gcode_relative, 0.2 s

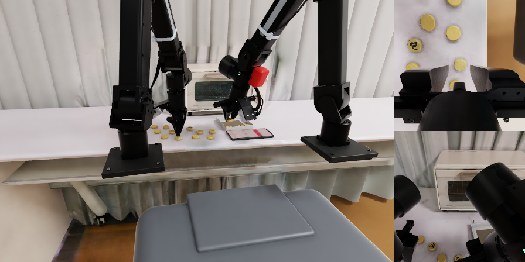R 297 -63 58, 36 11 -93, 32 -95 1, 25. L 263 126 32, 1 -3 -100, -99 15 -1, 39. Camera -470 174 352, 91 -14 -40, -15 -99 0

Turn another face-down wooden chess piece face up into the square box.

T1 G91 G1 X30.0 Y-18.4 Z-1.6 A0.2 B-0.5 C-7.5 S13.9
T2 G91 G1 X0.0 Y0.0 Z0.0 A0.0 B0.0 C0.0 S40.2
